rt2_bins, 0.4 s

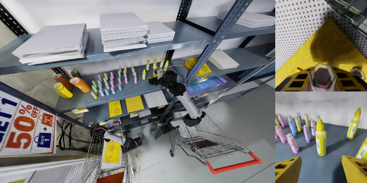R 359 -109 489, 92 31 -23, 31 -95 0, 62. L 200 489 -336, -9 2 -100, 35 -93 -5, 22. Camera -81 194 970, 56 -22 -80, -37 -93 0

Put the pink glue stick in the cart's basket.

0 128 128 128 128 128 128 90 128 128 128 128 128 128 211
